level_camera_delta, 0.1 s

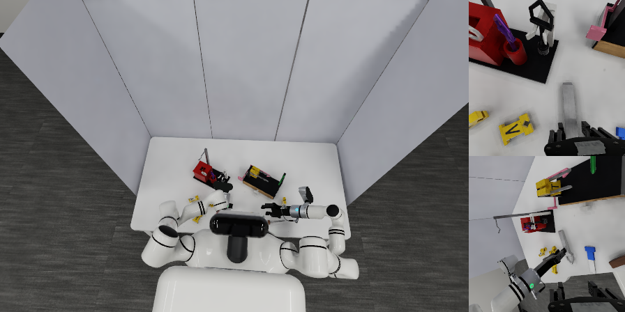R 155 1251 392, -79 57 21, 48 80 -37, 46. L -50 1410 469, 4 96 28, 99 0 -16, 35. Camera 1458, 0 88 48, 100 0 0

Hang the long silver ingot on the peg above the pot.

R500500500500500500499 L503522505500501500501
